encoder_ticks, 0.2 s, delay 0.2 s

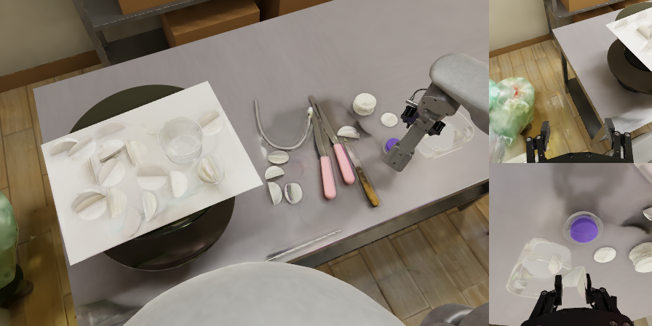R joints 108 85 -124 -93 -26 -16 66, 386 -555 93, 18 -31 -93, 85 53 -2, 27. L joints 71 46 -107 -121 -57 58 -63, 258 434 372, 76 -30 -58, -36 -93 1, 71. Camera 94 3 833, 43 -18 -89, -38 -92 0
3279,3013,635,989,1751,1870,2804,27,2850,2574,832,667,1398,2706,1330,71

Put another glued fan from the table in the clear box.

3234,2939,623,1227,1874,1950,2810,25,2850,2574,832,667,1398,2706,1330,71
